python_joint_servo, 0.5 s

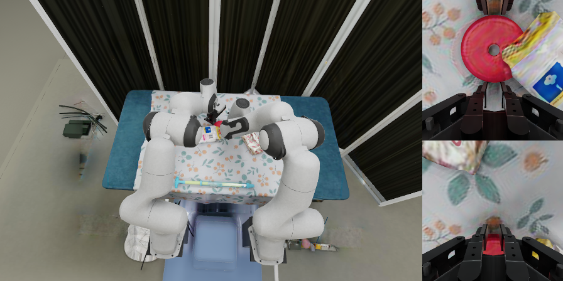R joints 2 34 15 -121 -7 160 101, 567 -49 26, 8 13 -99, -82 57 1, 18. L joints -10 45 -6 -95 -6 136 70, 638 52 25, -9 -12 -99, -82 58 0, 18. Camera -125 36 1208, 46 2 -89, 6 -100 1
right.servo_j([0.036, 0.588, 0.264, -2.112, -0.125, 2.790, 1.768])
right.gripper.move(0.018)
left.servo_j([-0.182, 0.780, -0.101, -1.654, -0.102, 2.369, 1.226])
left.gripper.move(0.018)

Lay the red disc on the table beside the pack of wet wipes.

right.servo_j([-0.038, 0.585, 0.280, -2.094, -0.110, 2.771, 1.694])
left.servo_j([-0.234, 0.823, -0.108, -1.547, -0.098, 2.311, 1.165])
